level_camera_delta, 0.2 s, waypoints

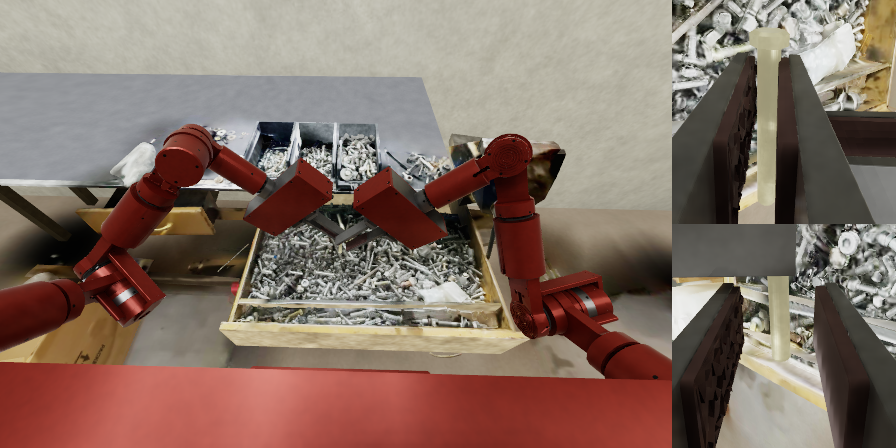R 18 450 305, -70 71 3, 71 70 -4, 22. L 2 457 330, 70 71 -4, 71 -71 -3, 6. Base. Head 0 52. Camera 485, 0 79 61, 100 1 0

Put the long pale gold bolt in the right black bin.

R495506499500500500500 L500500500500500500494 B500501499 E500499
